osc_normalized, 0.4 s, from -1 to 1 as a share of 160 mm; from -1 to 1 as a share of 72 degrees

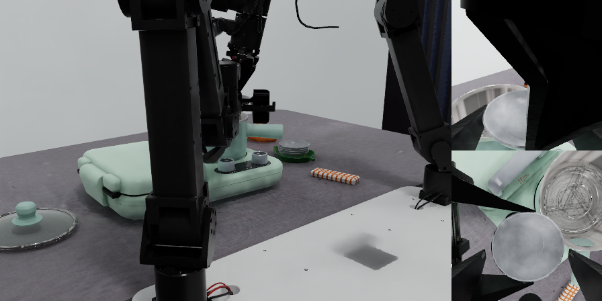R 281 -19 213, 18 13 -98, 70 -71 3, 87. L 284 -11 193, 69 -72 -1, -72 -69 0, 78. Camera -440 593 361, 75 -61 -27, -63 -78 0

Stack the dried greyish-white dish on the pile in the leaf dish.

[0.007, 0.006, -0.046, 0.000, 0.000, 0.000, -1.00, 0.000, 0.000, 0.000, 0.000, 0.000, 0.000, -0.48]
